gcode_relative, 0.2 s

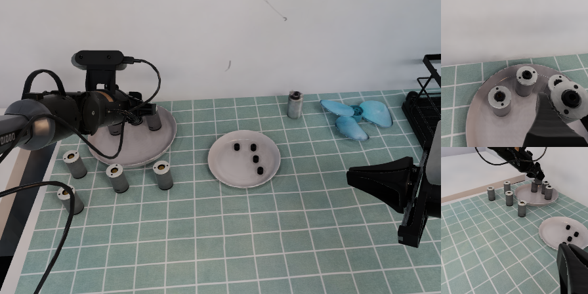R 297 -122 194, 49 81 -32, 85 -52 -1, 0. L 558 227 106, 77 -10 -62, -13 -99 0, 30. Camera 18 36 566, 67 3 -74, -1 -100 -5

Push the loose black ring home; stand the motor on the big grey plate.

T2 G91 G1 X5.1 Y6.3 Z-26.8 A0.4 B0.2 C0.6 S13.9
